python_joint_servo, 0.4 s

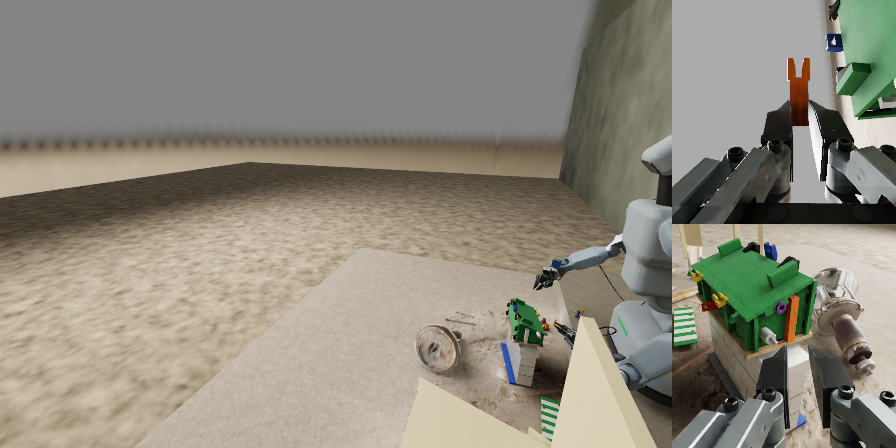R joints -72 45 16 72 31 34 -58, 383 -228 331, 45 86 -23, 89 -43 13, 15. L joints 72 -33 26 -76 59 4 -70, 325 215 368, 73 -67 14, 21 2 -98, 11. Camera 602 1836 1219, 44 -86 -28, -89 -45 0
right.servo_j([-1.261, 0.781, 0.286, 1.252, 0.539, 0.600, -1.019])
right.gripper.move(0.015)
left.servo_j([1.254, -0.575, 0.454, -1.333, 1.038, 0.070, -1.222])
left.gripper.move(0.011)

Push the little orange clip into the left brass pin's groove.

right.gripper.move(0.016)
left.servo_j([1.107, -0.577, 0.455, -1.271, 1.253, 0.132, -1.222])
left.gripper.move(0.000)
